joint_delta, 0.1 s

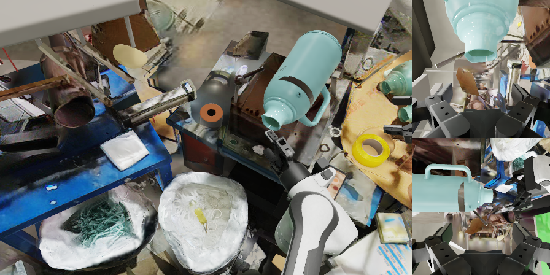R joints 8 -10 -31 -111 54 95 33, 537 -339 506, 30 80 -52, -94 35 0, 85. L joints 59 -72 -95 -111 19 132 -58, 522 -77 341, 81 58 -8, -4 -9 -100, 85. Camera 20 24 1147, 52 8 -85, 14 -99 0

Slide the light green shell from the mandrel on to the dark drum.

done
